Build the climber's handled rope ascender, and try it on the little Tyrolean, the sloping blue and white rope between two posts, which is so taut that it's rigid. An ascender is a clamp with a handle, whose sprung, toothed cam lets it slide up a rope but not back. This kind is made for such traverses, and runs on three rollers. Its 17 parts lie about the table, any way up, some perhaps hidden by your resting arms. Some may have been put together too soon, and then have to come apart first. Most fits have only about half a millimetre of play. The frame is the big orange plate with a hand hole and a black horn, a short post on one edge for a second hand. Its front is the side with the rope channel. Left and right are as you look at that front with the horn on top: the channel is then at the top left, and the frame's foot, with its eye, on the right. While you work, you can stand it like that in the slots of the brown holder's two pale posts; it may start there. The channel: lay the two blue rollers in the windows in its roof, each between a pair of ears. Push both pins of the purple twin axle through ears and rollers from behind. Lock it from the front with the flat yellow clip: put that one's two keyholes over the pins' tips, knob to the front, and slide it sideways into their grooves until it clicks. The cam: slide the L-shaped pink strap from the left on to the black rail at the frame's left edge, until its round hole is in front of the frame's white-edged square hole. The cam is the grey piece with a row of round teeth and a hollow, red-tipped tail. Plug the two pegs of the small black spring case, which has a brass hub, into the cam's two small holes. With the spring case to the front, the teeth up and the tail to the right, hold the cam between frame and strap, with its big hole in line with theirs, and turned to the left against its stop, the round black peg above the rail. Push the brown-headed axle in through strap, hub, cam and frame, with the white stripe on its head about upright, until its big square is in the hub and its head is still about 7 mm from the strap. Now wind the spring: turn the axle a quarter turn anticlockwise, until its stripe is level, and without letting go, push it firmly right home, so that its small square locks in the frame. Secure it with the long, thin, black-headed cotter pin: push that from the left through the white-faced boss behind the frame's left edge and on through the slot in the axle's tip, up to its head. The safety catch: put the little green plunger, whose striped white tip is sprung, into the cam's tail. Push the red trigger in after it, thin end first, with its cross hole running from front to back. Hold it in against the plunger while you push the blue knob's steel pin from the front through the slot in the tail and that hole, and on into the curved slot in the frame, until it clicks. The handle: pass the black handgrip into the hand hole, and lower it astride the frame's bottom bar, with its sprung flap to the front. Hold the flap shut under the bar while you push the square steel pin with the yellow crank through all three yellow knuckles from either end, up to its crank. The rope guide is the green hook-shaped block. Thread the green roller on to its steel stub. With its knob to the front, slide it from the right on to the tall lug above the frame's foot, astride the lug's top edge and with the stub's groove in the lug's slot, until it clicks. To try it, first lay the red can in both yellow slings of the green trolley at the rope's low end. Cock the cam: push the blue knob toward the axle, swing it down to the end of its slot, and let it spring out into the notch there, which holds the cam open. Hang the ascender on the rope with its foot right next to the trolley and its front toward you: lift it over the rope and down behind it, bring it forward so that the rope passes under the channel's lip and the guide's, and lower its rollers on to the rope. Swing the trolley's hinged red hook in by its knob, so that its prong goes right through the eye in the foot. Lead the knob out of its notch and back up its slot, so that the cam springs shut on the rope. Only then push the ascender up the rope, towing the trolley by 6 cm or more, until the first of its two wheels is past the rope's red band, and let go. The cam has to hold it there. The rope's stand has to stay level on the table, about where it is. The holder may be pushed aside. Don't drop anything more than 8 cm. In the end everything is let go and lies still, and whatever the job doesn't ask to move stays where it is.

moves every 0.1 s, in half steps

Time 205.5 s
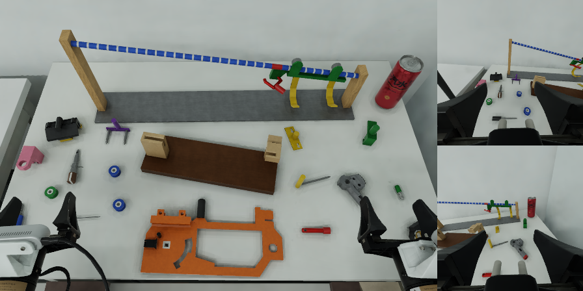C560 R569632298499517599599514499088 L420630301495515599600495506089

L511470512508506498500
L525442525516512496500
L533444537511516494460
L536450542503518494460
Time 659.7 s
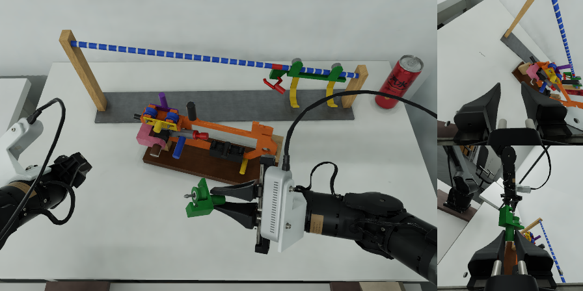C560 R496618294404519522505437577015 L431633314510575565576452543038

L492522515501500506500
L492506515506502506500
L493496517507500505500
L493496517508500507500
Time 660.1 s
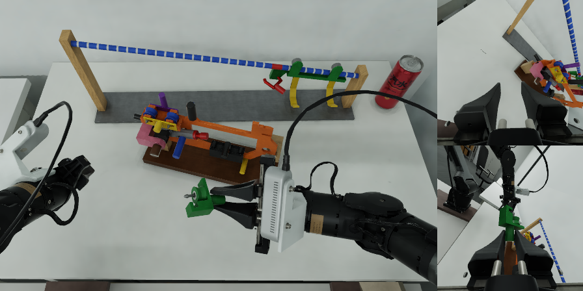C560 R496618294404519522505437577015 L431635314510577563577453544038

L493496517507500505500
L493494517509500504500
L493494513507502505500
L495498507505500504500
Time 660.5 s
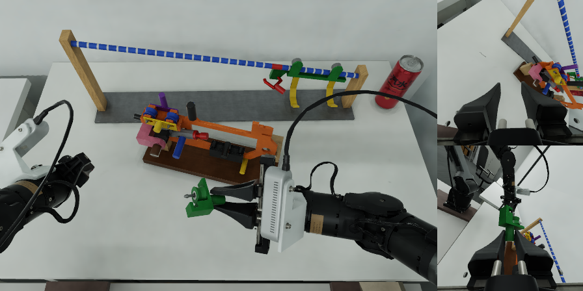C560 R496618294404519522505437577015 L431635316509575566577453543038

L496500505
L496500502
hold
hold
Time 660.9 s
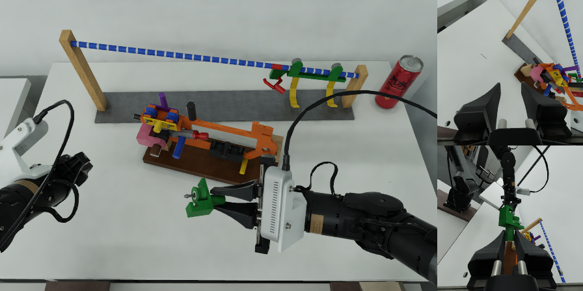C560 R496618294404519522505437577015 L430635316508575566578454543038

hold
R504484525492516511490
R509466552484532522490
R520448573476546535490
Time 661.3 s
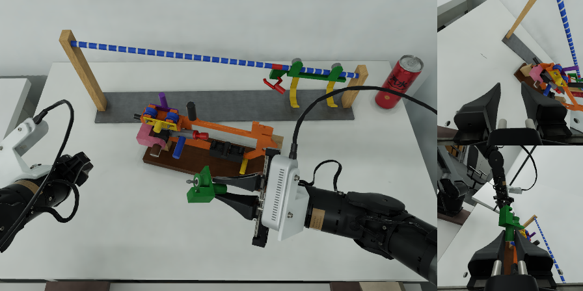C560 R496615298405515529514440579015 L430635316508575566577453543038

R529438584473554544490
R541442582469556548490
R551448579467556549490
R561464572463552546490
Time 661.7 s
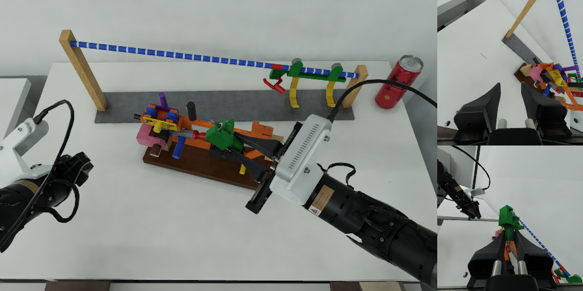C560 R504606314421500562559469575015 L431635316508575566577453543038

R565476563463550545490
R566492551460546544490
R565504542459544542490
R559518530458540540490
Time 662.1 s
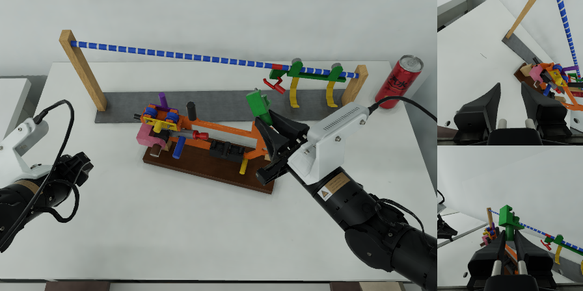C560 R516608324445503583583509555015 L431635316508575566577453543038

R554528521457538539490
R548538509454534538490
R541546501453530536490
R529550491454524533490
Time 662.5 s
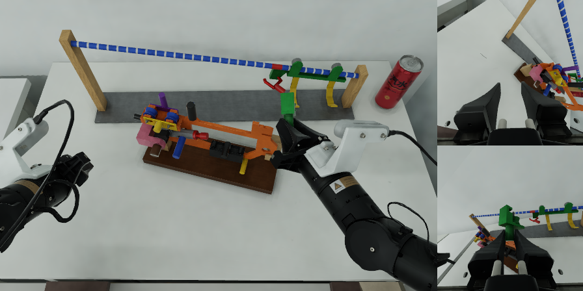C560 R526616326464520591585547524015 L431635316508575566577453543038

R518552483457520530490
R504548478461514525490
R496544475467508522490
R485536476473502517490
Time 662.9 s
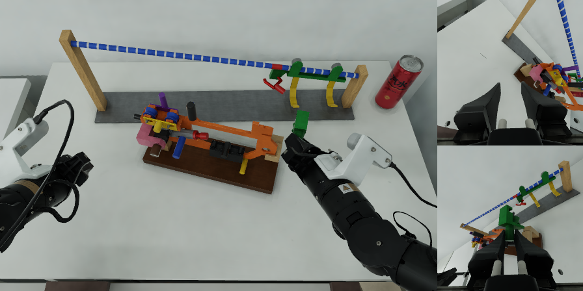C560 R530624323473537589573568494015 L431635316508575566577453543038

R478530475477498512490
R467520481484494508490
R458510488489490506490
R452506498496486497490
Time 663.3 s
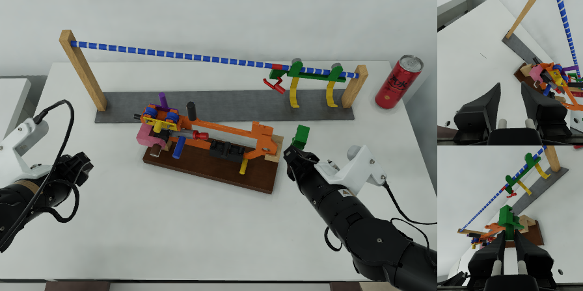C560 R529630321474546585563574478015 L431635316508575566577453543038

R448510505500482491490
R455504506505480488490
R461496503508480489490
R464488501511480487490
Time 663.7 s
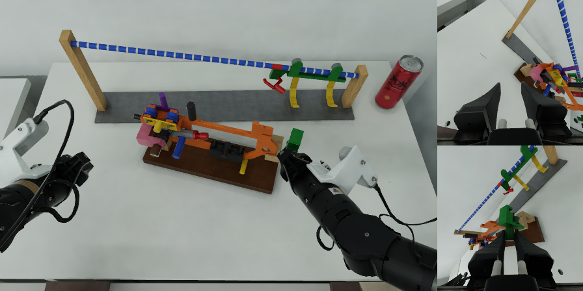C560 R528632321475550583562574474015 L431635316508575566577453543038

R466486500511478487490
R470484502511478487490
R470486502511478487490
R471488502511480487490
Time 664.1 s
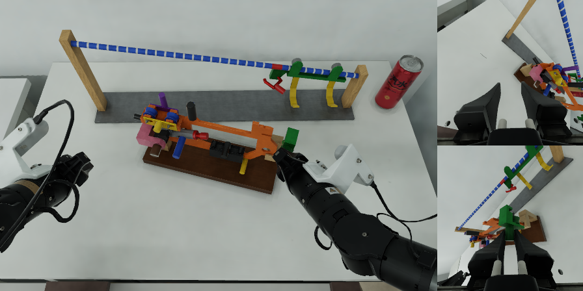C560 R526632321473549583563574477015 L431635316508575566577453543038

R480490501511484490490
R487490500508490494490
R493494499504494495490
R498496501
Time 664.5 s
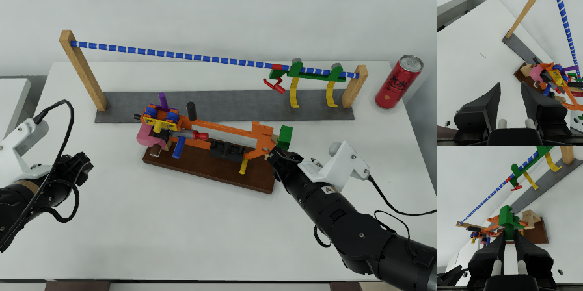C560 R523631321470547583567572483015 L431635316508575566577453543038

hold
hold
hold
hold
R495498503
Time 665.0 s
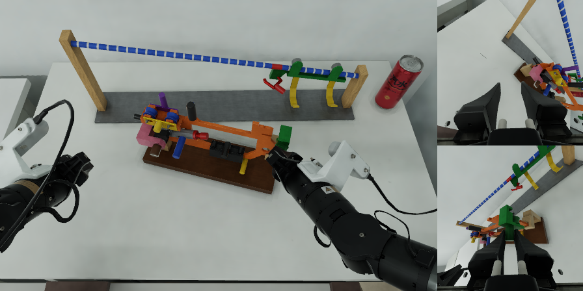C560 R523631321470547583568571484015 L431635316508575566577453543038

R489496506501502502490
R489496506
R493500504
R496502505
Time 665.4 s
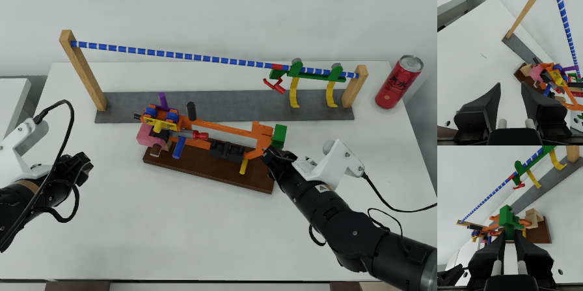C560 R521631322469547582568572485015 L431635316508575566577453543038

R500502504
R502498504
R505496504
R506496503
R506498503
R506498503
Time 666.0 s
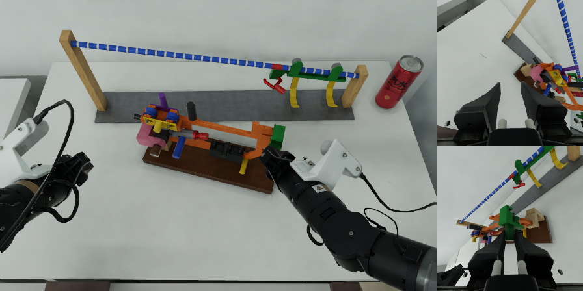C560 R520631322469547583568572484015 L431635316508575566577453543038

R505498502
R503500501
R503500501
hold
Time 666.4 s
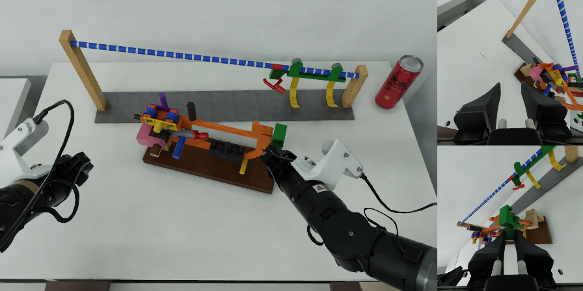C560 R521631322470547583567572484015 L431635316508575566577453543038

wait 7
R497500499
R496498500
R495498503
R495498503
R493496504
R491496505
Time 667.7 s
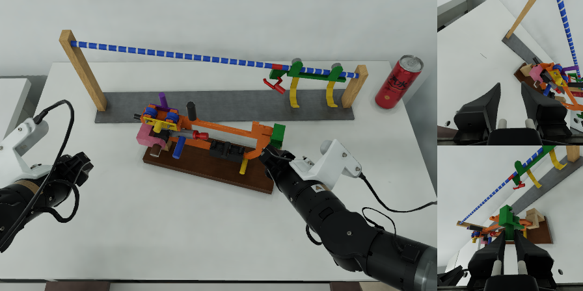C560 R520631322470547583568572484015 L431635316508575566577453543038

R491496505
R491500505499500498490
R493498504
R496498502
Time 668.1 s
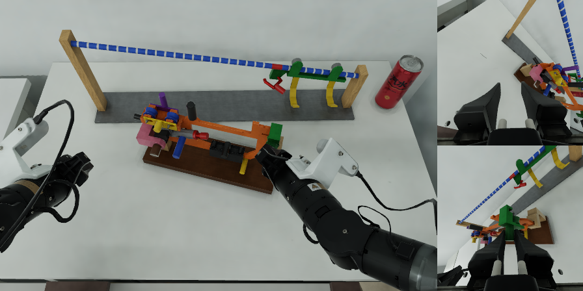C560 R519631323470547583568571484015 L431635316508575566577453543038

hold
hold
hold
R491494505501502502490
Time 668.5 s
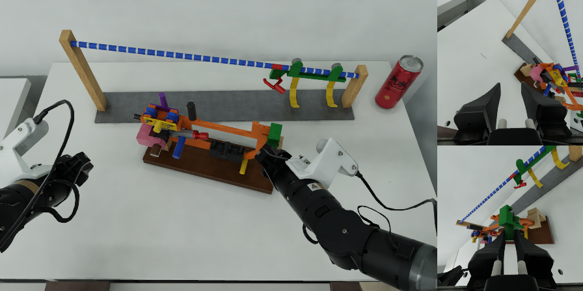C560 R519631323470547583568571484015 L431635316508575566577453543038

R486490507
R481490508
R483492507
R484494508
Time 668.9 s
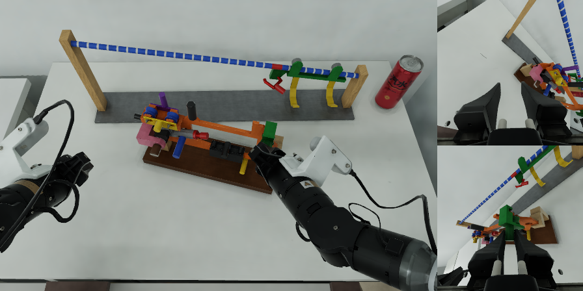C560 R516631324471547583568571483015 L431635316508575566577453543038

R483494507
R482492505
R481496503
R482500500499498503490
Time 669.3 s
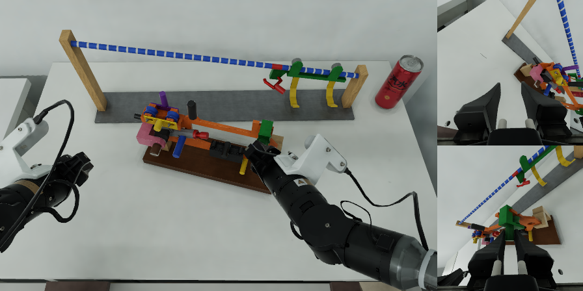C560 R514631324471547583568571483015 L431635316508575566577453543038

R487500500
R491500500
R495498498
R495498498
R495498498
R495500498
R495500498
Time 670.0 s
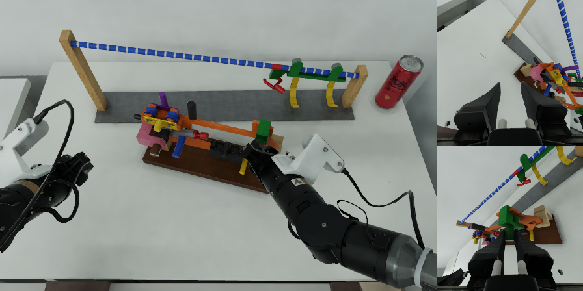C560 R514631324471547583568571483015 L431635316508575566577453543038

R496500500
R496500500
R496500500
R495500498
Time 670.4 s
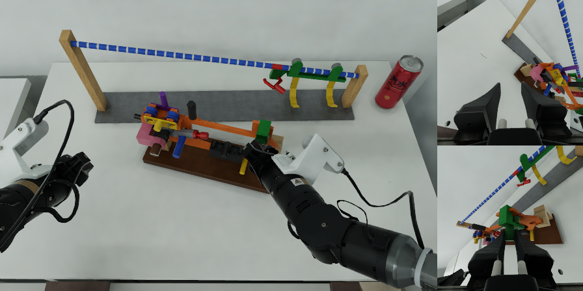C560 R514631324471547583567572483015 L431635316508575566577453543038

R495500498
R496500500
R497500499
hold
R499500498
R499500498500500500514
R500500500500500500513
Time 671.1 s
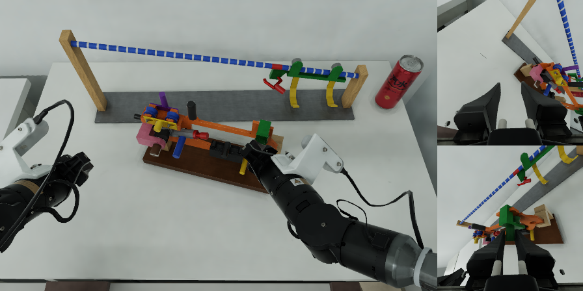C560 R513631324470548583568572483021 L431635316508575566577453543038

R500500500500500500510
R511498503
R513498502
R513498502
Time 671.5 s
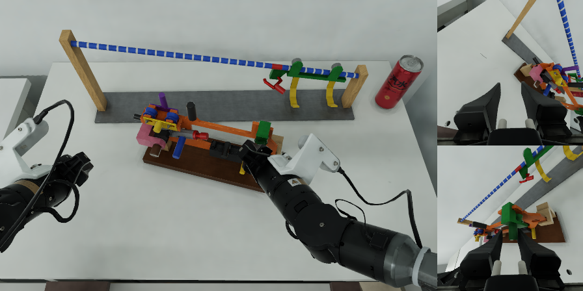C560 R512631324468548582568572484026 L431635316508575566577453543038

R519496485499506498500
R526492468498508496500
R526486464498500496500
R523484467498492496500
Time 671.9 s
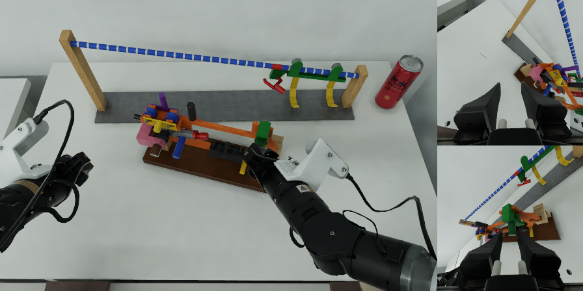C560 R515628320470547583568572484026 L431635316508575566577454543038

R557462501512496485540
R593442530525502475540
R620448561531516461539
R630462578534526453520
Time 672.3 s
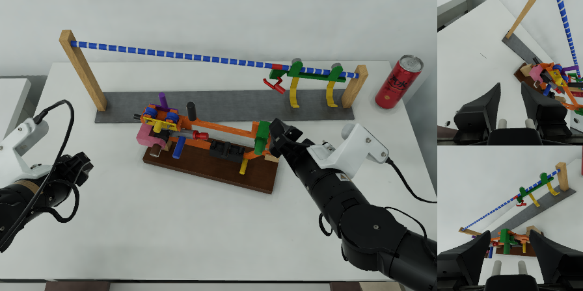C560 R530618326481539590576564489076 L431635316508575566577454543038

R626484585528530447508
R626498589524532447500
R625512587519532447500
R626514585518532448500
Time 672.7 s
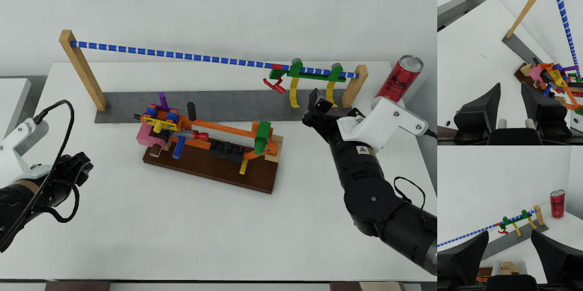C560 R550617341507527596589542482080 L431635316508575566577454543038

R628518579516528449500
R629518577514526450500
R628528570511520453500
R628534566511516456500
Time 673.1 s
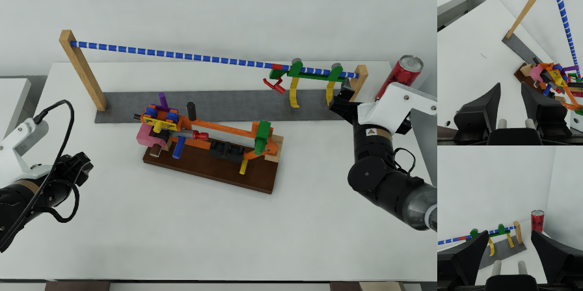C560 R570625354525521595595516472080 L431635316508575566577454543038

R624544559508510464500
R619550555507504471500
R613562547504498482500
R607566540502496490500
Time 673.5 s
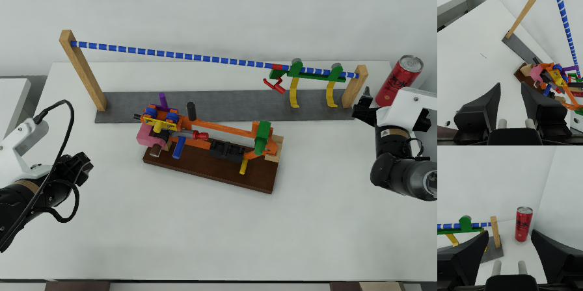C560 R586639361528522593596500472080 L431635316508575566577454543038

R598566539499496498500
R591564540499498503500
R569540545506500506500
R553518549510504506500
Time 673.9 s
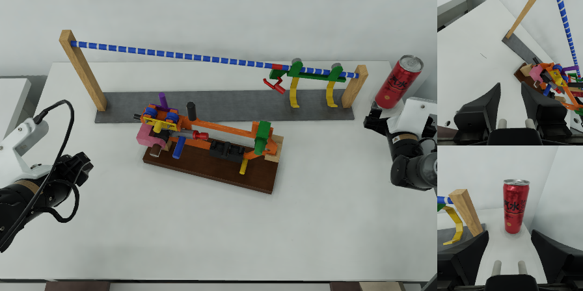C560 R600659368522533592597498477080 L431635316508575566577454543038

R535492540514506504500
R527478529514508501500
R523466517514508501500
R522458511517508502500
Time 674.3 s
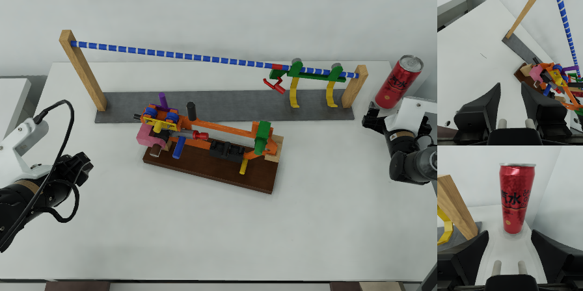C560 R601664371521535591597498478080 L431635316508575566577454543038

R520452508519508501500
R520450508519510501500
R522448507519510501500
R522446507519510501500
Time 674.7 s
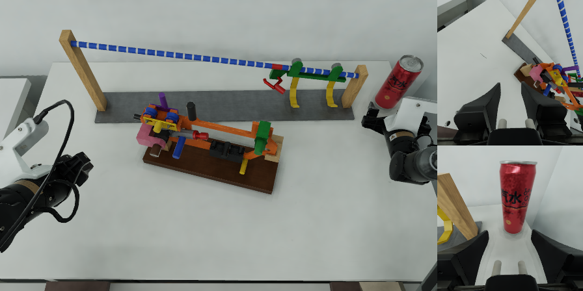C560 R601665372521535591598498478080 L431635316508575566577454543038

R519450506518508500500
R516460505513508500500
R508476502509504500500
R504490500
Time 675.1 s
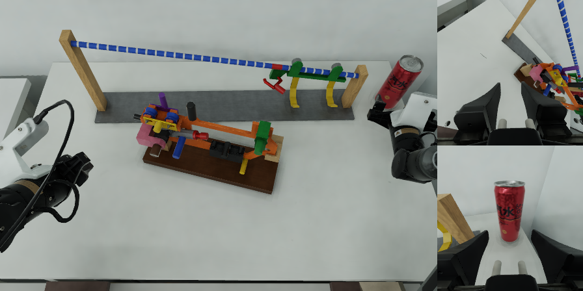C560 R604659373525528593597500474080 L431635316508575566577454543038

hold
hold
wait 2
R502494521504500500500
R504486541510498497500
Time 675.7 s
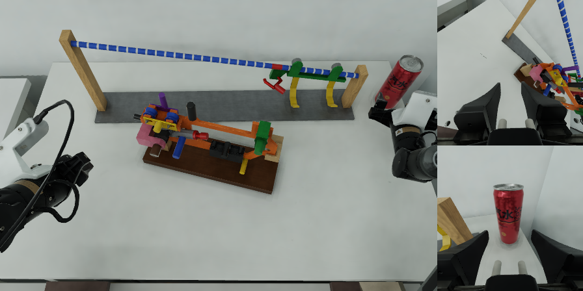C560 R604658373525527593597500474080 L431635316508575566577454543038

R504488537510498497500
R502506533
R502518533502500499500
R500518525
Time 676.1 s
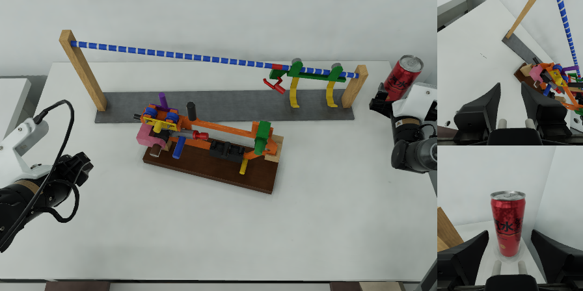C560 R606656379525522594597500474080 L431635316508575566577454543038

R499520523
R498520522
R496518518
R495518516
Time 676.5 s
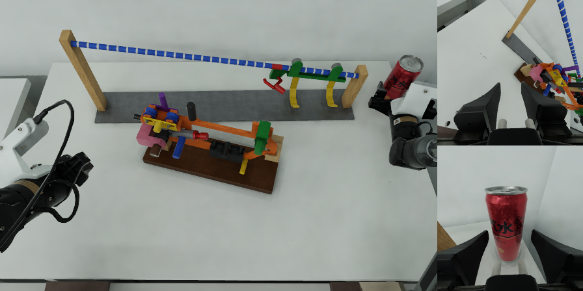C560 R607659382526522594596501473080 L431635316508575566577454543038

R495516516500498500500
R494512514
R495510512
R495508512
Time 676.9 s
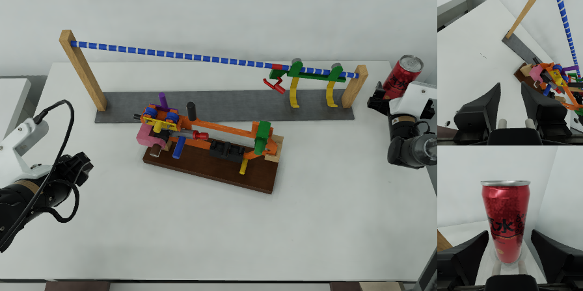C560 R607661384526522594596501473080 L431635316508575566577454543038

R493508513
R493508513
R492508511
R493508508
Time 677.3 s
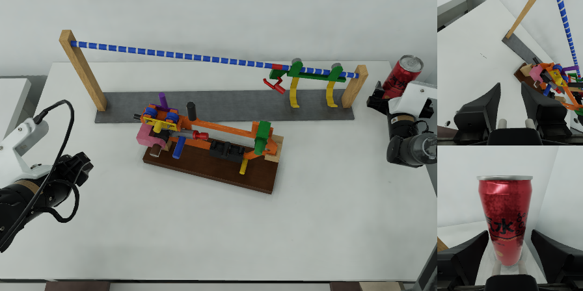C560 R608662385526522594596501473080 L431635316508575566577454543038

R492506506
R491504505
R491500505
R493500504
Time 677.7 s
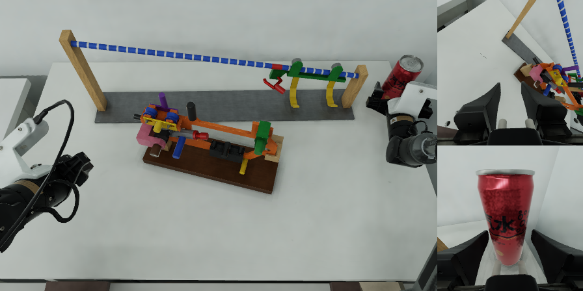C560 R608662386526522594596501474080 L431635316508575566577454543038

R493500504
R496500502
hold
hold
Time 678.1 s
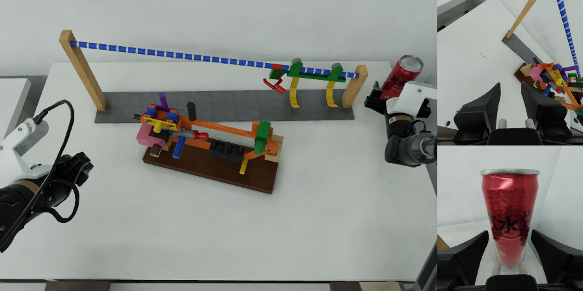C560 R607663386525522594597501474080 L431635316508575566577454543038

hold
hold
R500500500500500500465
R500500500500500500465
R500500500500500500478
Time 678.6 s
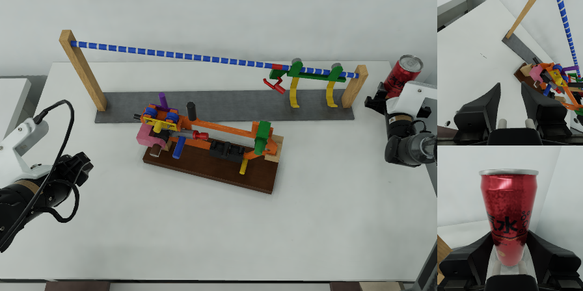C560 R607662386525522594597501474056 L431635316508575566577454543038

R500500500500500500489
R500500500500500500489
R500500500500500500489
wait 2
R499498498497500499490
R498498496494500501490
R498486496494500501490
R498474496
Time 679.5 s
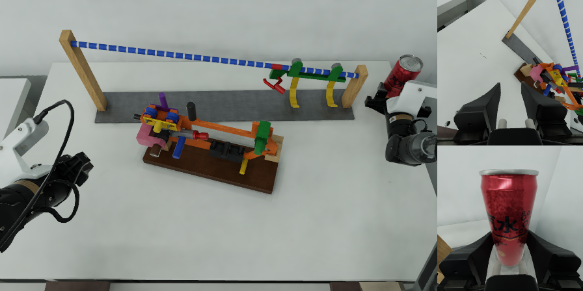C560 R607662386525524594597501474057 L431635316508575566577454543038

R501460497500500500490
R504444500507500496490
R504446503510500497490
R502448504512500496490
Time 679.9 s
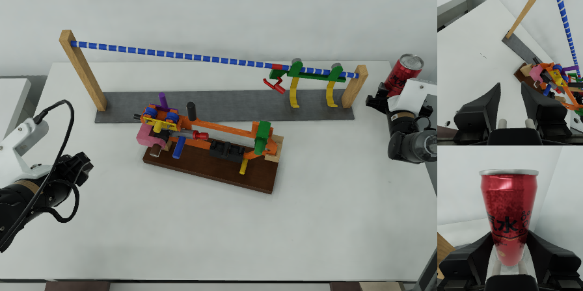C560 R607662385525527593597501474057 L431635316508575566577454543038

R502452504512500496490
R502454504512500496490
R503456505512500496490
R503456505512500496490
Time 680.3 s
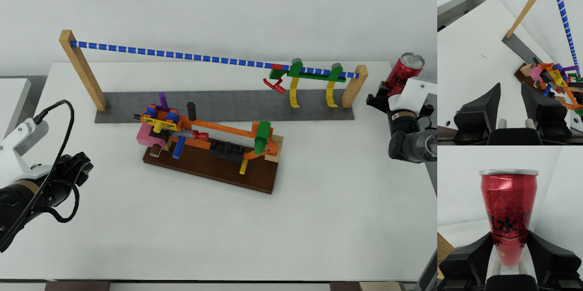C560 R607661385525527593597501474057 L431635316508575566577454543038

R503460505510500497490
R502470504508500498490
R502484504
R503494501
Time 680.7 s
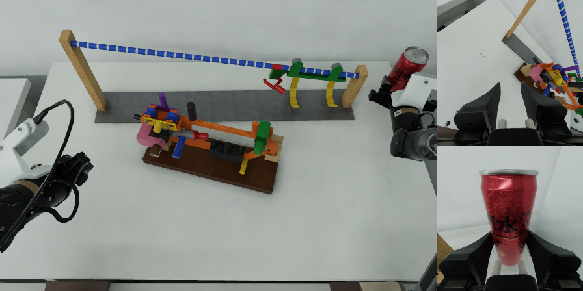C560 R607656386525523594597501474057 L431635316508575566577454543038

hold
hold
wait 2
R497502486
R494504472
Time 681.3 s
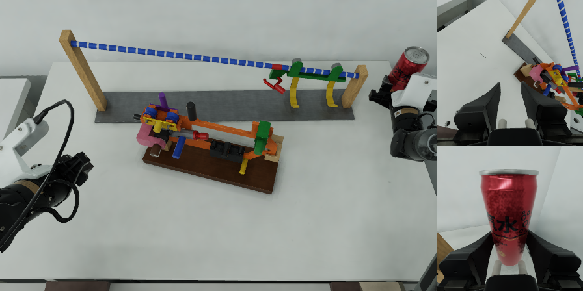C560 R607656385525522594597501474057 L431635316508575566577454543038

R488506452
R483506439
R470508418496498505490
R460510403492498506490
